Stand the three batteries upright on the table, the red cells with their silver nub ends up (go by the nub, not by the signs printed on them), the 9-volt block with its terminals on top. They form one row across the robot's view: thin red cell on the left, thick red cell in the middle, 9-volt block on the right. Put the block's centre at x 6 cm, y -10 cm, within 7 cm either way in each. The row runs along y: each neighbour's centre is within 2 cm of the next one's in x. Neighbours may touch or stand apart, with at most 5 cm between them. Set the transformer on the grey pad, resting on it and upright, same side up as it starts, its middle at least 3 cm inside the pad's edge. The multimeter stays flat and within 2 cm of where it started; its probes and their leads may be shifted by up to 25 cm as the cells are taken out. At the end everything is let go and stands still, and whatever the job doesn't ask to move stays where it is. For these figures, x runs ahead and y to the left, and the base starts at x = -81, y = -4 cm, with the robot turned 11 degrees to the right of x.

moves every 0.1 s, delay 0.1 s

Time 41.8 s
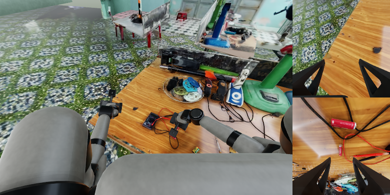C545 R551670352514596522417499556057e589584272 L438653382485566574598521501089e451600265

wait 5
R503499501500500500465
R505500503500500501465
R509502505499500500480
R511503506
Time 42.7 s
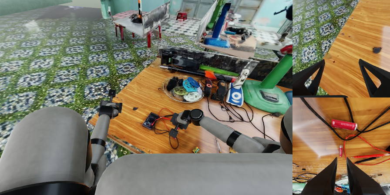C545 R552673352515597521417500556020e589585272 L438653382485566574598521501089e451600265

R509503507
R507503509
R504507506
R501511503
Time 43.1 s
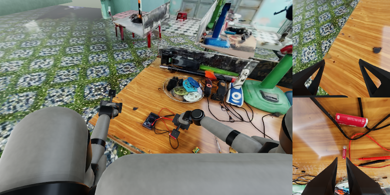C545 R555676353515597520417501556022e587585274 L438653382485566574598521501089e451600265

R499509503
R500508503
R501506501
R501503502
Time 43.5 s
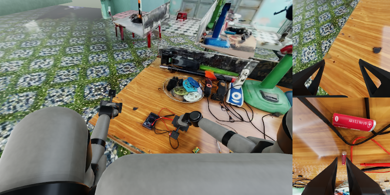C545 R555681353515597520417501556022e585586275 L438653382485566574598521501089e451600265

R499500501
R498500500
R496499497
R494498496
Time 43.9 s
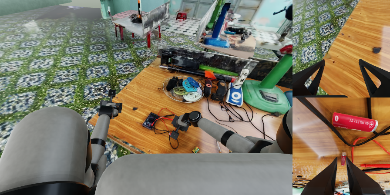C545 R554680354514597521417500556023e584586275 L438653382485566574598521501089e451600265

R495500496
R497503494
R499503495
R499502496
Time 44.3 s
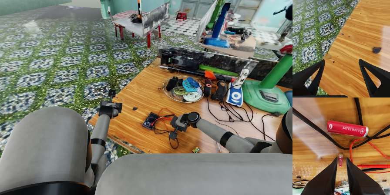C545 R552681353514597522417499556023e584587275 L438653382485566574598521501089e451600265

R499501497
R499501497
R499501497
R499501497
R499501497
R499501497
R499501497
R500501497
R500501497
R499501497
R499501497
R499501497
R499500498
R499500498499500501495
R500501498499500501495
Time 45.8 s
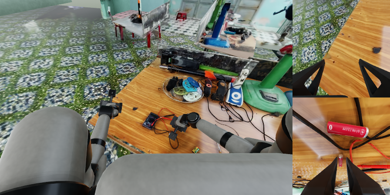C545 R552681353514596522417500556022e584587274 L438653382485566574598521501089e451600265

R500500498500500501491
R500500499500500501491
R499500499500500501492
R498500498500500501494
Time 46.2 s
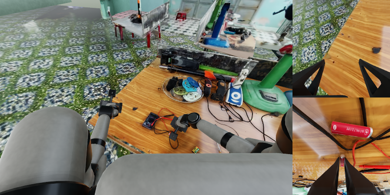C545 R553681352515596522417501556010e584587274 L438653382485566574598521501089e451600265

R497499500500500501495
R497499500500500501495
R498499499500500501495
R498499499500500501495
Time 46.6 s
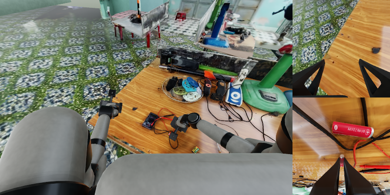C545 R553681352515596522417501556009e585587274 L438653382485566574598521501089e451600265

R507490498500500502506
R517481497
R520468493491504506500
R516460488483508511500
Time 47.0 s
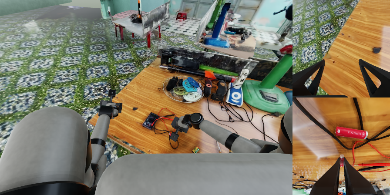C545 R554677347509599513419499558009e589584272 L438653382485566574598521501089e451600265

R509467484480514517500
R507480480479520520500
R507492469481524521500
R506496463483527520500
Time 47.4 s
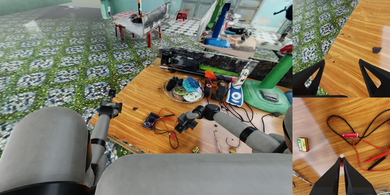C545 R555667339479597487437497578009e597579269 L438653382485566574598521501089e451600265

R505498461486529520500
R505495465490531521500
R508494468493532521500
R508496467495532520500
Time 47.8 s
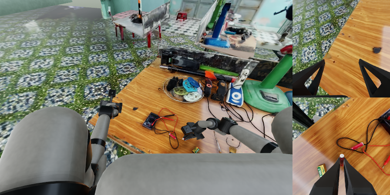C545 R554666325447583486472498596009e603578257 L438653382485566574598521501089e451600265

R506498470498533519500e516490457
R505498473500534519500e511491459
R503498477503535518500
R502497480505535517500
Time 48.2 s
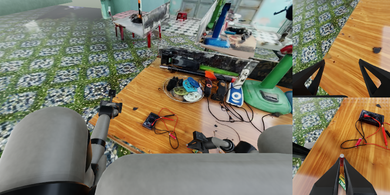C545 R555666313425561524529499596009e609576239 L438653382485566574598521501089e451600265

R502495485508535516500
R504495490510535514500
R502498492511534513500
R502502494512533512500
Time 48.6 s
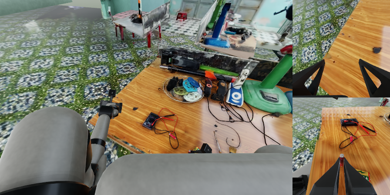C545 R555665307436540566572499570009e604580226 L438653382485566574598521501089e451600265

R503509498510521508500e468527486
R502513503509510505500e474524503
R505503512507504501500
R505491517505502500500
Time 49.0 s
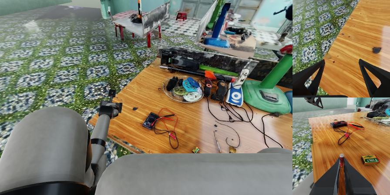C545 R556673302449530581585502553009e593589219 L438653382485566574598521501089e451600265

R503490512504500500500
R504494508
R505494508
R504493508
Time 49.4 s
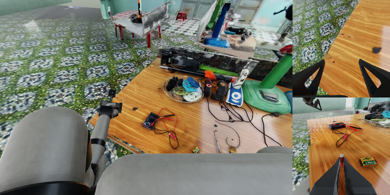C545 R556672304449528582585501553009e593590219 L438653382485566574598521501089e451600265

R504494507
R502496503
R501498501
R501498501
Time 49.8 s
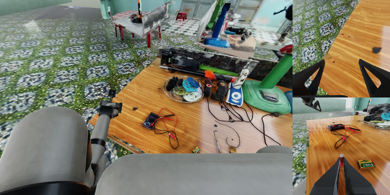C545 R556671305449527582585500553009e592590220 L438653382485566574598521501089e451600265

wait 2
R500501500
R500503499
R501506499
R500507498
R500506499e499502509
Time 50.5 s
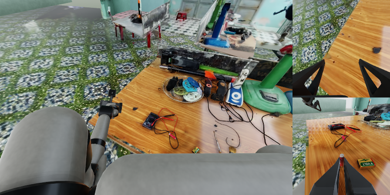C545 R557673305449527582585500553009e592591221 L438653382485566574598521501089e451600265

R499504499e501501510
R500503500
R502504499
R499503498
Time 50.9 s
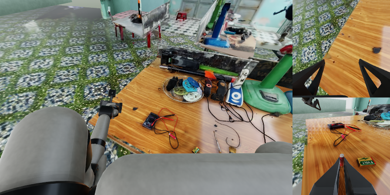C545 R558674305450526582585499552009e591592223 L438653382485566574598521501089e451600265

R498503498
R498503497
R498503497
R499503497
R499503497
R499502497
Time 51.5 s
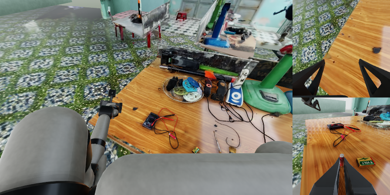C545 R558674305450525583585499552009e591592223 L438653382485566574598521501089e451600265

R499501498
R499501498
R499500498
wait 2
R500500500500499500526
R500499500500499500526
R500498501500500500516
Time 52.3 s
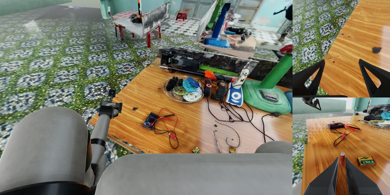C545 R558675304449526582585499553032e591592223 L438653382485566574598521501089e451600265

R500497502
R500498501
R501498501
R501498501
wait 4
R504498495
R507497489
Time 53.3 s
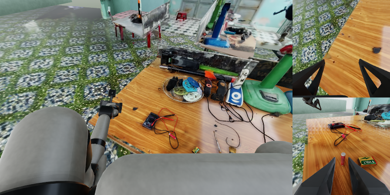C545 R557674305449526582585499553033e591592223 L438653382485566574598521501089e451600265

R509495487
R508494486
R508481490498500499500
R508469493496500497500e541461510
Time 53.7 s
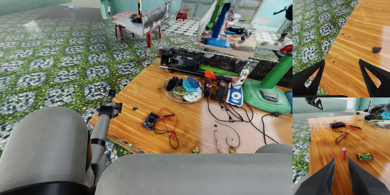C545 R559672300448526582584499554033e595587223 L438653382485566574598521501089e451600265

R499470503485497490500e555442534
R493475515475494484500
R486475535475491481500
R486484541475491479500
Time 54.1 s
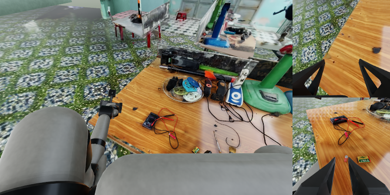C545 R556661305453559566581500559033e612570235 L438653382485566574598521501089e451600265

R479491542476494481500
R472491546478495484500
R467493550479495485500
R466493554480495484500
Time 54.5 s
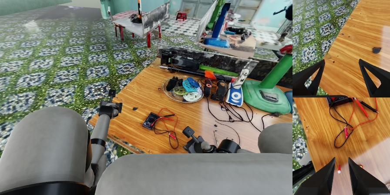C545 R549662318472590532576500565033e606573251 L438653382485566574598521501089e451600265

R470495555480494481500
R469497550479493480500
R473502541481494481500
R476505534483494482500
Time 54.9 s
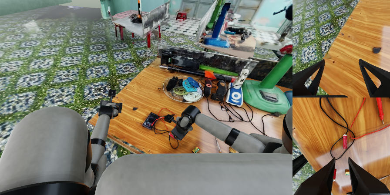C545 R541666335501600499570500571033e584581278 L438653382485566574598521501089e451600265

R484509520488496487500
R488510512493498492500e453481532
R491505505497499497500
R493500502
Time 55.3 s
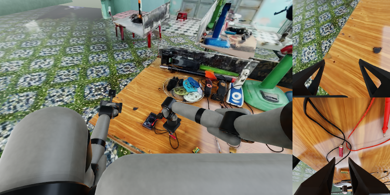C545 R539671340517598487567498574033e566575295 L438653382485566574598521501089e451600265

R494498500
R495499499
R495499499
R495499499
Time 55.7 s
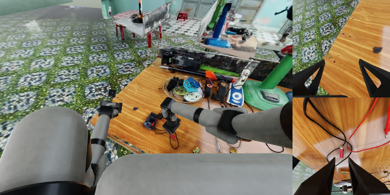C545 R538671340517598487567498574033e564574296 L438653382485566574598521501089e451600265

R496499499
R498499500
hold
hold
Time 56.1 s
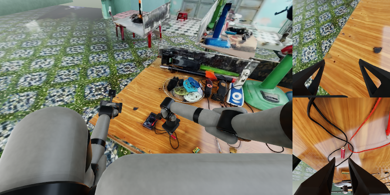C545 R538671339516598486567499574033e564574296 L438653382485566574598521501089e451600265

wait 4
R502502500500500500495
R502504501500500500495
R504509502500500500491
R503512502500500500493
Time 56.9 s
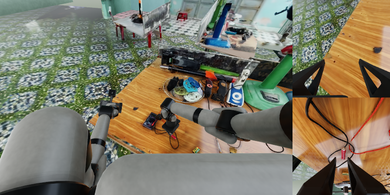C545 R537673339514598485568501573028e563574296 L438653382485566574598521501089e451600265

R503512502
R500512501
R499509501
R499505502e492496503
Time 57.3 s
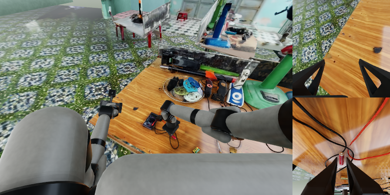C545 R538678340515598486568500574023e559574297 L438653382485566574598521501089e451600265

R500503500e495496503
hold
R502497505
R502498505
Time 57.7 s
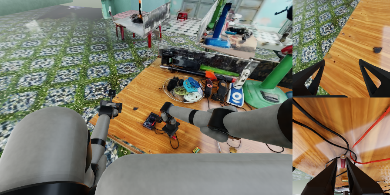C545 R538680339514598485568501573023e557574297 L438653382485566574598521501089e451600265

R504500505
R503501504
R503500504
R503501504
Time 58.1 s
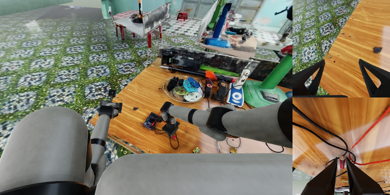C545 R538680340514598484568502573023e556574298 L438653382485566574598521501089e451600265

R503501503
R503500504
R504499505
R503499504
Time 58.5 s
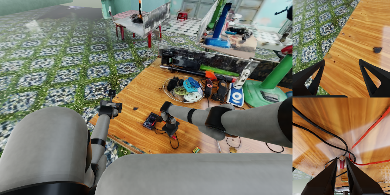C545 R538680340514598484568502573023e555573298 L438653382485566574598521501089e451600265

R503500504
R503500503
R504500504
R504499504
R504499504
R503499504
R503500503
R503500503
R503499504
R503499504502499499494
R503499504502499499494
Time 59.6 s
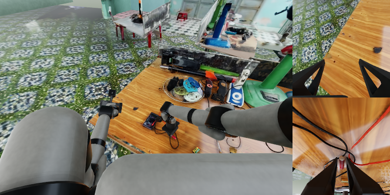C545 R538680340514598484568502573020e555573298 L438653382485566574598521501089e451600265

R504499503502499499489
R505499502501500499491
R505499501500500499493
R502499499500500499495
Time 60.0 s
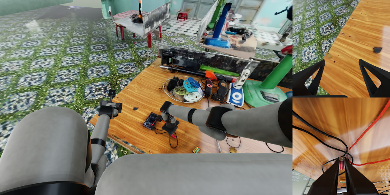C545 R539680342515598487567500574012e556573298 L438653382485566574598521501089e451600265

R500500498500500500495
R491490496500501500504
R483481494
R489463489504500505500
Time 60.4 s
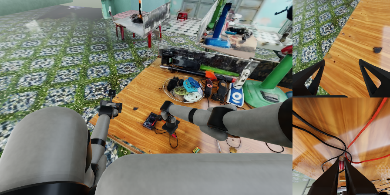C545 R536676342515598488568498573012e562574296 L438653382485566574598521501089e451600265

R502450485507500510500
R533451470510503510500e591502454
R551459459511505510500e593496439
R555477446513505513500e591484424
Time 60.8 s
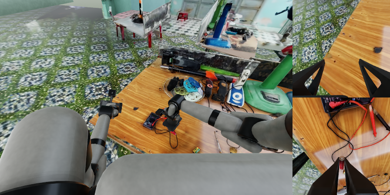C545 R536658337500600502568499573012e582574286 L438653382485566574598521501089e451600265

R551490443516505517500e582465419
R550501442518506518500e568445425
R549505444520506519500e550431440
R542509450524506522500e530441459
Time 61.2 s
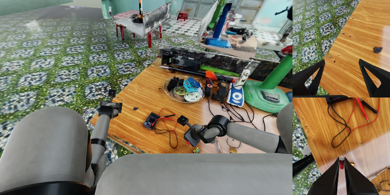C545 R553653320475592529574499567012e611563259 L438653382485566574598521501089e451600265

R537512456526506522500e513470474
R527515464528507523500
R520519468529507523500
R512523475527507521500
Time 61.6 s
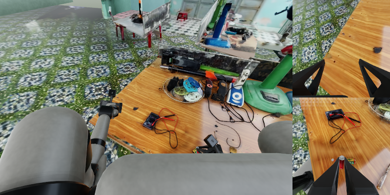C545 R569658307452554569581497558012e614559244 L438653382485566574598521501089e451600265

R502523482526506521500
R496523488518504515500
R493524492510503509500
R491511498505501505500
